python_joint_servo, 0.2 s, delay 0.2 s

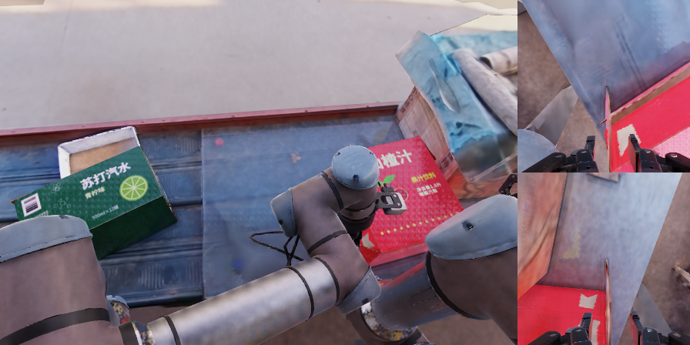R joints 27 -86 102 -90 -87 -168, 327 -622 202, -8 28 -96, -96 -27 0, 42. L joints 21 -77 97 -121 -100 46, 294 -231 217, -11 -24 -96, 90 -44 1, 37. Camera 60 25 995, 48 -4 -87, -8 -100 0
right.servo_j([0.478, -1.494, 1.788, -1.576, -1.519, -2.937])
right.gripper.move(0.042)
left.servo_j([0.361, -1.343, 1.695, -2.108, -1.749, 0.808])
left.gripper.move(0.037)

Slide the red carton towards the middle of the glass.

left.servo_j([0.367, -1.332, 1.699, -2.114, -1.760, 0.833])
